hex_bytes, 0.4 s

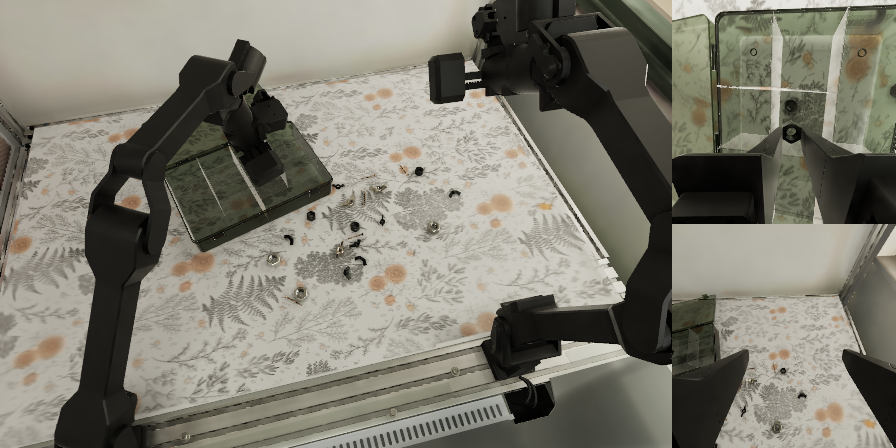R 206 422 533, -16 65 74, 98 1 20, 86. L -161 634 559, 7 97 24, 52 17 -84, 14. Camera 716, 0 84 54, 100 0 0

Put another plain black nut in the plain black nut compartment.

8008008008008008000007D58359178037FC7F7FFF
